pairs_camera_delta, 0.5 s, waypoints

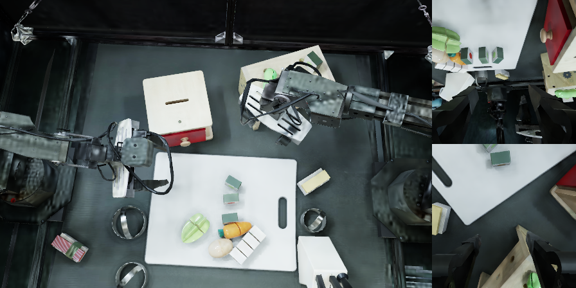R 111 -27 801, -2 28 96, -79 -59 16, 61. L -110 44 757, 74 17 65, 3 -97 22, 61. Camera 903, 1 -29 -96

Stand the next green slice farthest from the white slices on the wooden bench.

R: position x=-64 y=+98 z=+46 rotation rx=+0.2 ry=-1.7 rz=-7.3 grip=+1 | L: position x=+0 y=+0 z=+0 rotation rx=+0.0 ry=-0.1 rz=+0.0
